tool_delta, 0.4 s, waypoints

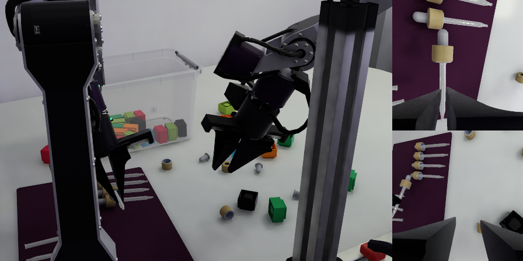R 50 419 688, -43 90 11, 84 35 42, 28. L -128 447 633, 26 95 -17, 91 -18 37, 5. Camera 518, 0 46 89, 100 0 0

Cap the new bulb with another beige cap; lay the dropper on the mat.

R494553483488488471499 L511510504506507467495
